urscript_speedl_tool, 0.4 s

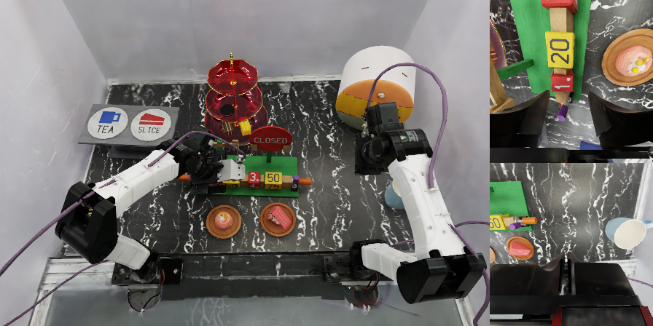R 293 738 412, 5 89 45, 100 0 -9, 5. L -127 850 442, 37 91 19, 0 21 -98, 66. Camera 940, -2 86 51, 100 2 0

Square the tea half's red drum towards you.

speedl(in_tool([0.000, 0.000, 0.000, 0.00, 0.00, 0.00]), a=5) # right
rq_move(244) # right
speedl(in_tool([0.000, 0.002, 0.005, 0.00, 0.00, 0.01]), a=5) # left
rq_move(78) # left
